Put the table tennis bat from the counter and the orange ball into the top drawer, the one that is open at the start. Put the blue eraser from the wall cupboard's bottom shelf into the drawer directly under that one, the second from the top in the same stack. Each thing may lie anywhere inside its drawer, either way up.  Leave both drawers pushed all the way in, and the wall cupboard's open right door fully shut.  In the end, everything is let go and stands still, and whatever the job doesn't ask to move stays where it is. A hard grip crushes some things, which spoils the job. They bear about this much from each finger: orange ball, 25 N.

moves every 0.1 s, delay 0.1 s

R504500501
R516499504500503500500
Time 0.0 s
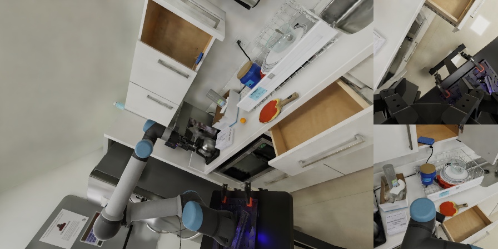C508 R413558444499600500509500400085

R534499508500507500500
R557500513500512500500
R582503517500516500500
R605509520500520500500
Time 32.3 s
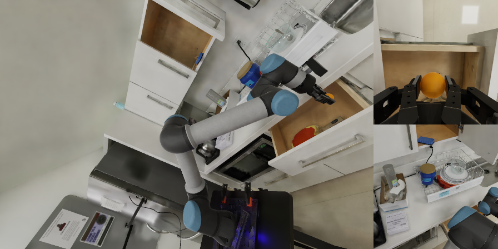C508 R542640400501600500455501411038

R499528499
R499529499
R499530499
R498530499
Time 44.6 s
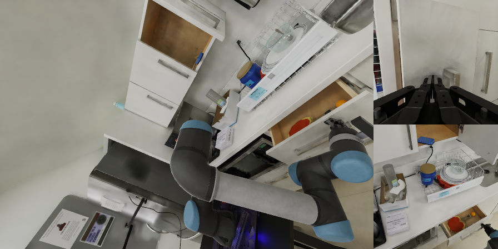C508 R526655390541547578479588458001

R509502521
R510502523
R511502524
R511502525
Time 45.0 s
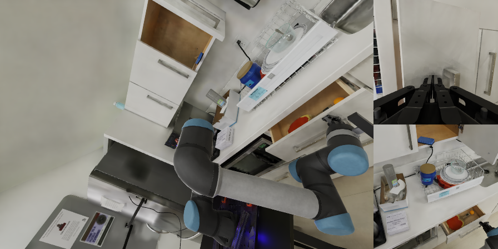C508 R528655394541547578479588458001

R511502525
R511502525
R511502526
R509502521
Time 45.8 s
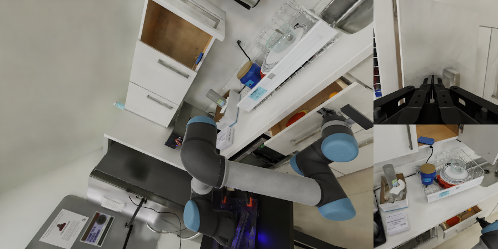C508 R533655403541547578479588458001

R511502525
R511502525
R511502525
R511502525
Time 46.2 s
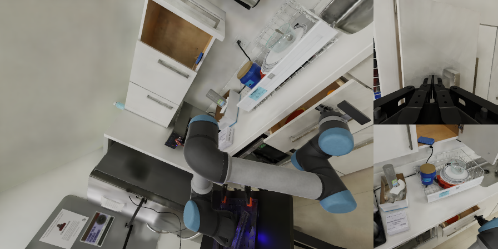C508 R536655409541547578478588458001

R509502520
R508502519
R508502518
R508502518
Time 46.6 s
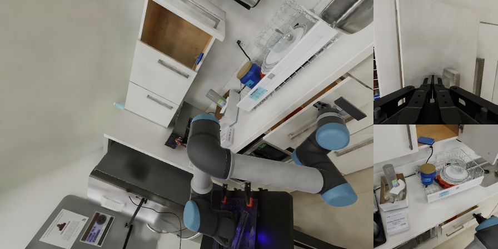C508 R538655413541547578478588458001

R507502518
R507502517
R506502516
R506502515
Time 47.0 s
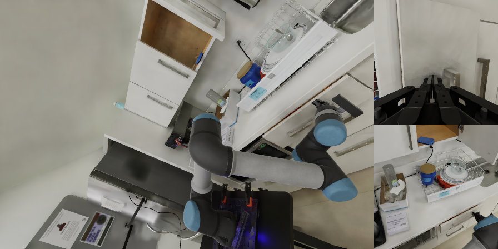C508 R540655416541547578478588458001

R505502514
R505502513
R504502512
R504502511
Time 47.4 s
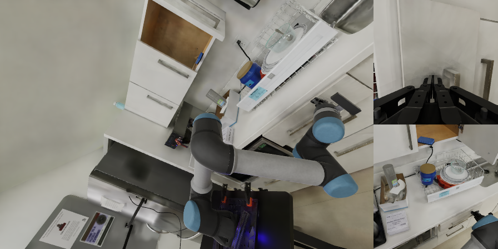C508 R542655419541547578478588458001

R503502510
R503502510
R503502509
R503502508
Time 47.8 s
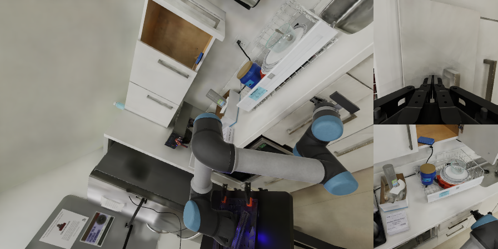C508 R542655421541547578478588458001

R502502508
R502502508
R502502507
R502502507
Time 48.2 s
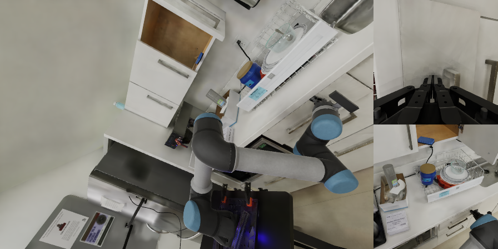C508 R543655422541547578478588458001

R502502507
R502502507
R502502507
R502502507
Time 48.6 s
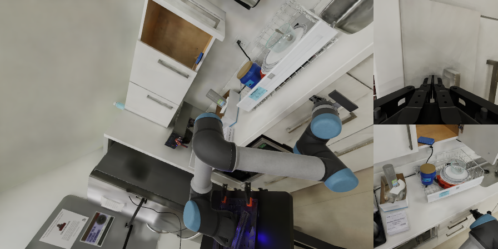C508 R544655423541547578478588458001

R501502507
R501502507
R501502506
R501502505
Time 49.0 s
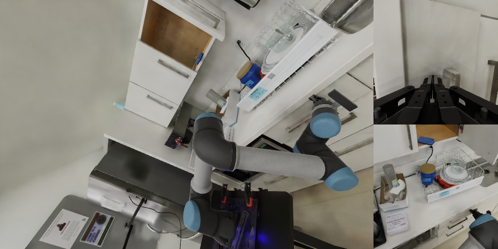C508 R544655424541547578478588458001

R500502505
R500502504
R500502504
R500502504
R500502503
R499502502
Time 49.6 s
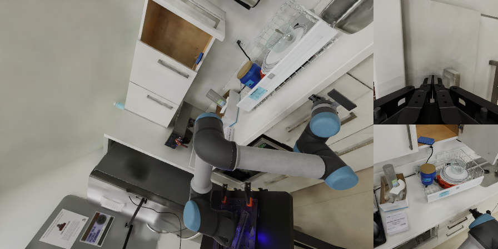C508 R544655424541547578479588458001

R499502501
hold
hold
hold
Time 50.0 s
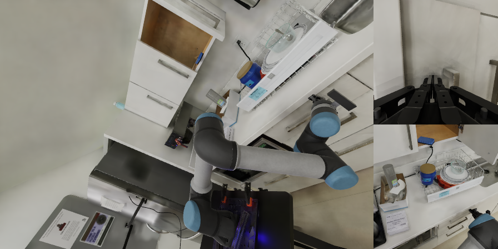C508 R544656425541547578479588458001

R500500500
R501500501
R501499502
R501499502
R502499503
R502499503
R502499503
R502499503
R502499503
